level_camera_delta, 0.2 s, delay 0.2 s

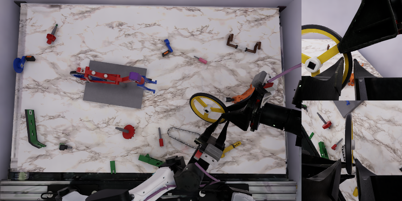R 234 600 19, -78 53 32, 57 42 70, 26. L 232 625 -6, 43 -32 85, 81 -29 -51, 14. Camera 853, 1 100 8, 100 -1 0

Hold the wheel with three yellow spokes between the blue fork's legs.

R499500503501499497499 L500500500500500500486
